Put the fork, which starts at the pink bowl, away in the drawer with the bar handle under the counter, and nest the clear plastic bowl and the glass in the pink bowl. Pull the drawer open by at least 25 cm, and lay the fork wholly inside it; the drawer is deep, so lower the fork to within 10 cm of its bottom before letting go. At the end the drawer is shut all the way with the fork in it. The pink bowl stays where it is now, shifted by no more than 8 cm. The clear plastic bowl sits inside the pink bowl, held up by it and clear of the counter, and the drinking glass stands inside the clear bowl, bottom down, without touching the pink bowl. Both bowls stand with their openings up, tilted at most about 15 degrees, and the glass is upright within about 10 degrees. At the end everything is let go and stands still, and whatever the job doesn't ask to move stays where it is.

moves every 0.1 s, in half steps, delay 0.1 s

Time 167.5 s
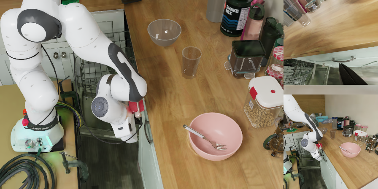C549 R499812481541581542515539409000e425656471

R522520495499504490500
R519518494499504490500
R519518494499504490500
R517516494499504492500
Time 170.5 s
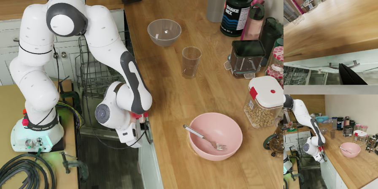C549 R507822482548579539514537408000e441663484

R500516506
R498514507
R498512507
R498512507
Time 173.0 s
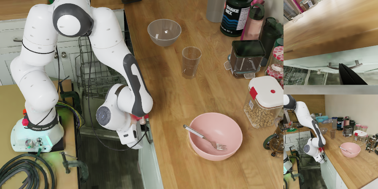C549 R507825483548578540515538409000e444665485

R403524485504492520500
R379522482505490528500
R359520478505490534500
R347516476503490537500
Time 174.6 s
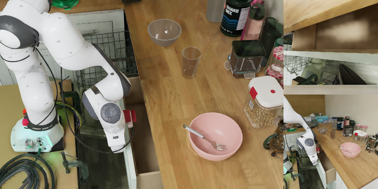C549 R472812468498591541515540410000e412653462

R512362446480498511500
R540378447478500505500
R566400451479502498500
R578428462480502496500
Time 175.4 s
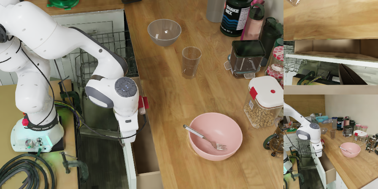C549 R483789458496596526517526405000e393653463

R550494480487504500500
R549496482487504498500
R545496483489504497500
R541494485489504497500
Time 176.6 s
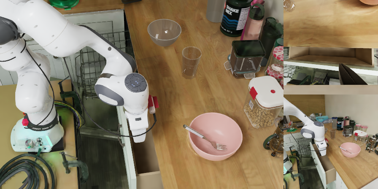C549 R493788455498598520517520403000e400652464

R520494496494502500500
R516496497
R512498498
R506500498
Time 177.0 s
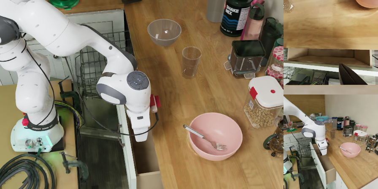C549 R495787455498598518516518403000e401652464

hold
hold
hold
hold
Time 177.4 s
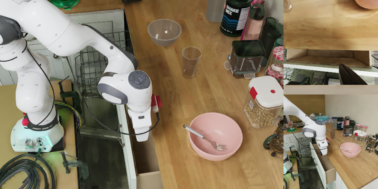C549 R495788454498599517516517403000e404652465

hold
R491528492497500503500
R487556487492500509500
R481584485493500511500
R477602486493498511500
R480586492496498508500
R475562493500498506500
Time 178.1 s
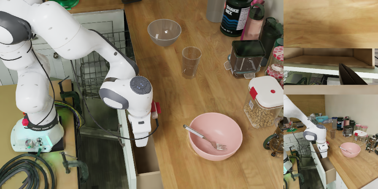C549 R493797452494599513515514402000e410653465

R469536495
R463514497504498501500
R460502498
R441496498504498501500
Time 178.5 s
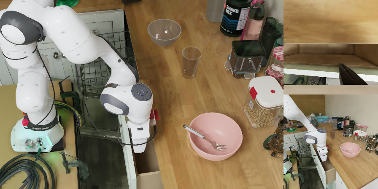C549 R490804451490599511514512402000e417654466

R425492495504496501500
R396490491504496507500
R372490487506498513500
R359490486507498515500
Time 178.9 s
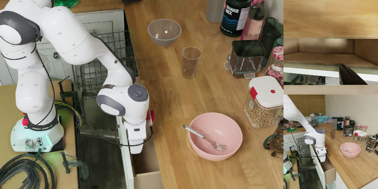C549 R485805449489599510516512402000e414653465

R351490487508500518500
R351490489508500518500
R357490493508500518500
R373490497508500512500
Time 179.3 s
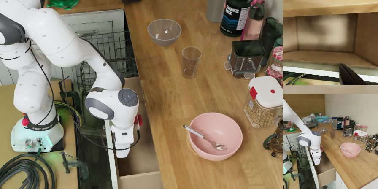C549 R467805445480597511516514402000e405652464

R387490501506500506500
R408488502507500502500
R422488506506500498500
R457480512506500498500
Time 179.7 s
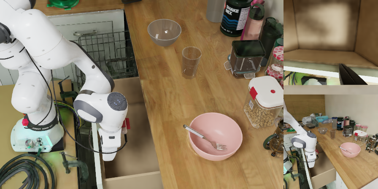C549 R456805443476596511515515402000e398652465

R488472514506498498500
R526442515503498497500
R554414512500498494500
R573382510497500490500
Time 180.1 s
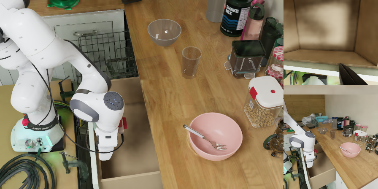C549 R456802443476596511515515402000e393652465

R580360512496502489500
R590360513497506490500
R597366513499510492500
R607380514501512496500
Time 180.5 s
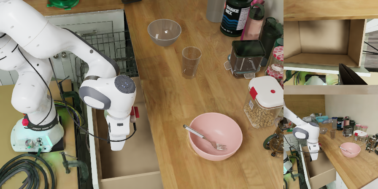C549 R469785441480598506515510402000e387653467

R613392512502514499500
R619400510503514501500
R622408507502514506500
R616428507502512508500
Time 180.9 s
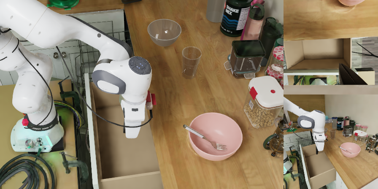C549 R488765440485599505507506400000e391653467

R607444508502510508500
R600456510504510507500
R571470513506508506500
R571474513506508506500
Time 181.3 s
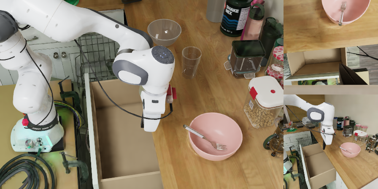C549 R502758439484599503503504400000e402652467

R576474513506508504500
R586470514505510503500
R570476515505508503500
R576482515506508504500
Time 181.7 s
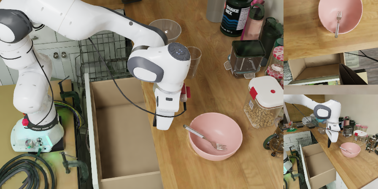C549 R514754437484599502498502400000e413653466

R581488516506508504500
R593488514506508504500
R576492515506506504500
R580496514506506504500
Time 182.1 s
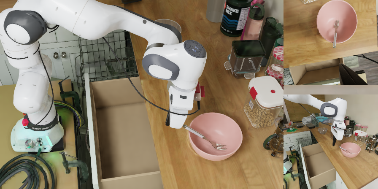C549 R524752437484599501495500400000e422655466

R585496515506508504500
R591494515507510502500
R578494515507508502500
R572496515507506502500
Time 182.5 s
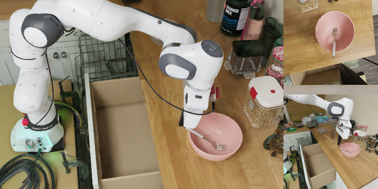C549 R537752436484599500490498401000e434659466

R562496516508506504500
R554496516508504504500
R548494518508504504500
R540494519509504501500
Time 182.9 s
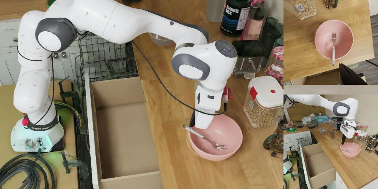C549 R544752435484599499488497401000e441663466

R533494519509504501500
R527494519509502501500
R524494517509502501500
R523494520511502501500
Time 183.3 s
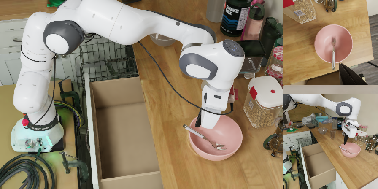C549 R549752435484599498486496401000e446665466

R523496520511502501500
R519496519511502503500
R512496517511502503500
R507498517511502501500
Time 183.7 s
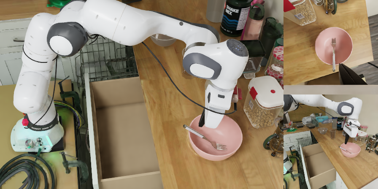C549 R551752435483599498486496401000e448667466

R504496518511502501500
R501496516511500501500
R501496516511500501500
R502496512509500501500
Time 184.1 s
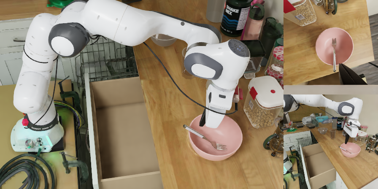C549 R552752436483599500484498401000e449667466

R502498508506498500500
R501500504
hold
hold
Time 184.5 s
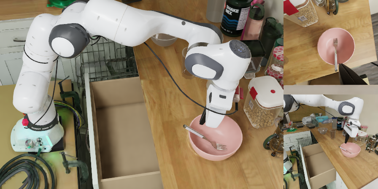C549 R552751437483599503484500401000e449668465

hold
hold
hold
R506528504501502508534
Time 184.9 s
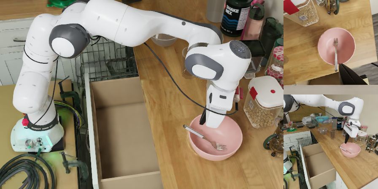C549 R552751437483599503485500401000e450668465

R511558509502504518534
R516566510502506520523
R519578507502506518505
R518574503500506515500
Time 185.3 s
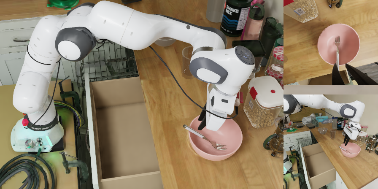C549 R552758439476597505485501401033e454672465

R511562503499508511500
R508540504499508509500
R501526504497508505500
R499518504498506501500
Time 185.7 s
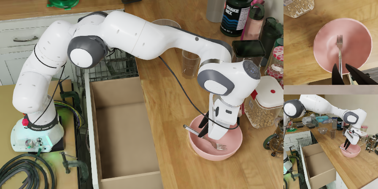C549 R553769439469595506484501401034e461678464

R497514503497506499500
R495514504497506499500
R494518502497506499500
R492522502497506499500
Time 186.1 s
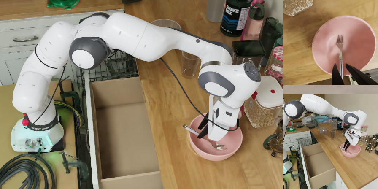C549 R552770439468595506484501401034e462679464

R495526504497506497500
R495522504497506497500
R497516503497506497500
R497510503497506497500
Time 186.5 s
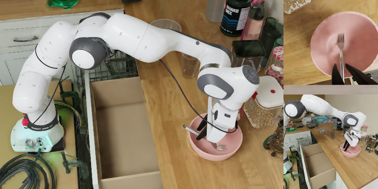C549 R552773439468595506484501401034e462679464

R499506503497506497500
R499504503497506497500
R499504503497506497500
R499504503
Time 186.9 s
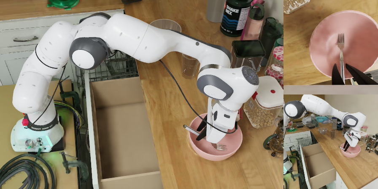C549 R552774439468595506483501401034e462679464

R497500503
R494496502
R494492502
R494492502
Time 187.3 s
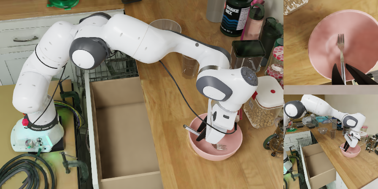C549 R552775439469595506481500402034e461679464

R496494501
R498496501
hold
hold
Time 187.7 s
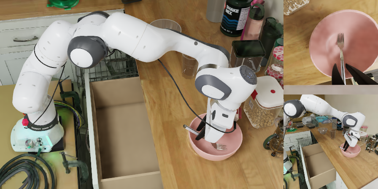C549 R551773440470595506481501402034e460678465

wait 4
R501502497
R501502497500498500467
R501502497500498500467
R501502497500498500482
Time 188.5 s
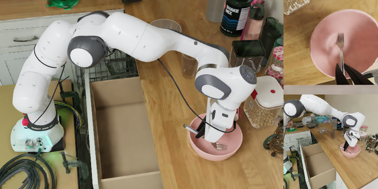C549 R551773440470595506481501402011e460678465

R501502497500498500490
R501502497500498500490
R501502497500498500490
R501464497
R501426497
R495390497
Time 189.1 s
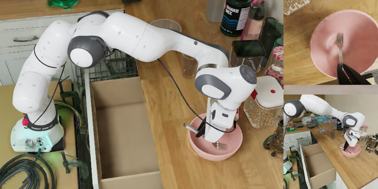C549 R552772440470595506481501402011e460677465

R487362498
R457374497497500497490
R434400496496502495490
R415428498496504495490
